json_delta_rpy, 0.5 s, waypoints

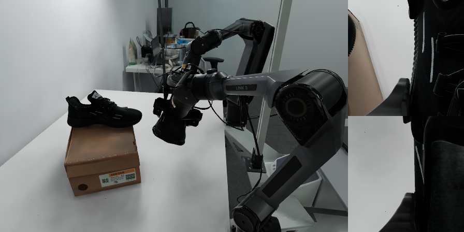R 227 -38 191, 22 52 -82, 96 6 29, 80. L 224 36 196, 27 -62 -74, -95 -7 -29, 87. Camera 121 661 552, 14 -86 -48, -99 -16 0

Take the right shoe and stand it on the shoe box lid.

{"right": {"position": {"x": -1.1, "y": -1.7, "z": 1.6}, "rotation": {"roll": -0.2, "pitch": 0.2, "yaw": 0.0}, "grip": 1.00}, "left": {"position": {"x": 0.0, "y": 0.0, "z": 0.1}, "rotation": {"roll": -0.1, "pitch": 0.0, "yaw": -0.1}, "grip": 0.52}}
